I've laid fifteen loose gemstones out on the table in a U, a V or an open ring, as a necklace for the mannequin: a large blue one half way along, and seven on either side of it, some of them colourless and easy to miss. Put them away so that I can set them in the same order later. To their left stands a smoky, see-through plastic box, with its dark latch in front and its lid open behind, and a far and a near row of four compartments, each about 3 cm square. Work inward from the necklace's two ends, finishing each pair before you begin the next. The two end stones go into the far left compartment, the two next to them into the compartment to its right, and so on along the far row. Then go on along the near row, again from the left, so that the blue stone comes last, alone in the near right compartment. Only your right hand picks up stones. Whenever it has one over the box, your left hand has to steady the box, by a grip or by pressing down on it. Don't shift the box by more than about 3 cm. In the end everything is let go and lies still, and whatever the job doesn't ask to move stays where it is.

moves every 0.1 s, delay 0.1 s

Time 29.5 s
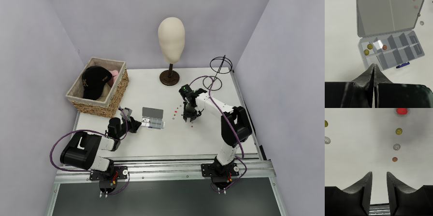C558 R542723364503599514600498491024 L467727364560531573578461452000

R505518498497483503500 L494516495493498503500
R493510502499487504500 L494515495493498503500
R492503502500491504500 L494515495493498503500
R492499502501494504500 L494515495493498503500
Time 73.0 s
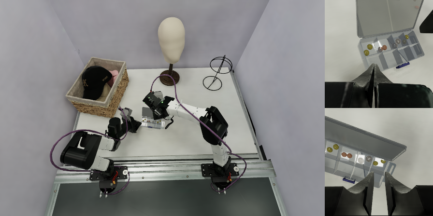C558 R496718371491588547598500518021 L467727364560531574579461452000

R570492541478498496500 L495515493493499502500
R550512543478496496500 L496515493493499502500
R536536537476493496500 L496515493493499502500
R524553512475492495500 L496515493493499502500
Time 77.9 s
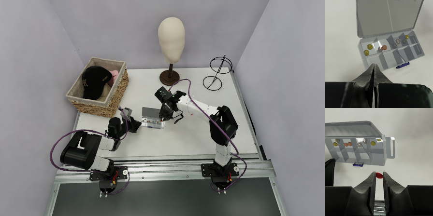C558 R496715364479594528591529471012 L467727364560531574579461452000

R418512518510541525490 L495515493493499502500
R436521518508537521490 L496515493493499502500
R459511520507527517490 L496515493493499502500
R475503519506519512490 L496515493493499502500
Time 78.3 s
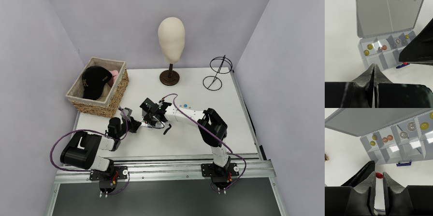C558 R474720363474587542570547446012 L467727364560531574579461452000

R487500516505511507490 L496515493493499502500
R490502512504507504490 L496515493493499502500
R492504508503504502490 L496515493493499502500
R492505506502503502490 L496515493493499502500
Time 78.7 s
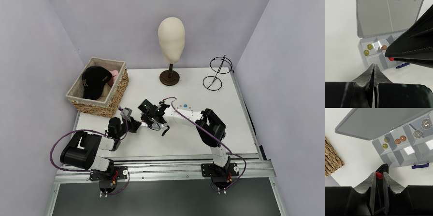C558 R471719366473584548560554441012 L467727364560531574579461452000

R495514505501502499490 L496515493493499502500
R497521503499501497490 L495515493493499502500
R499522501498500496490 L495515493493499502500
R500519499498500496490 L496515493493499502500
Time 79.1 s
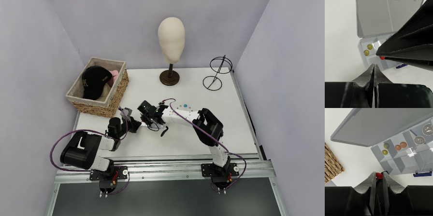C558 R471723368475584549559553439012 L467727364560531574579461452000

R499509499 L496515493493499502500
R498501500 L496515493493499502500
R497498500 L496515493493499502500
R497497500 L496515493493499502500
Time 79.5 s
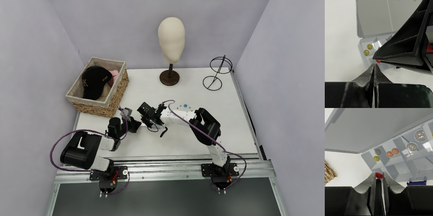C558 R472728367478585547560550438012 L467727364560531574579461452000

R497497500 L496515493493499502500
R497497500 L495515493493499502500
R497497500 L495515493493499502500
R497497500 L496515493493499502500
R497497500 L496515493493499502500
R498497499 L496515493493499502500
R499498499 L496515493493499502500
R500500498 L496515493493499502500
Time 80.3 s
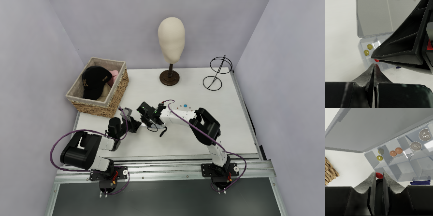C558 R471727368477585548560551438012 L467727364560531574579461452000

L496515493493499502500
L496515493493499502500
L496515493493499502500
L495515493493499502500
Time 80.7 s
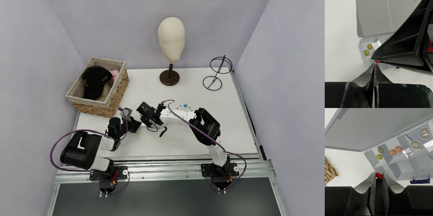C558 R471727367477585548560551438012 L467727364560531574579461452000

L495515493492499502500
L496515493492499502500
R500504500500500501514 L496515493493499502500
R500507500500499501507 L496515493493499502500
R501494499500499500506 L496515493493499502500
R501480499 L495515493493499502500
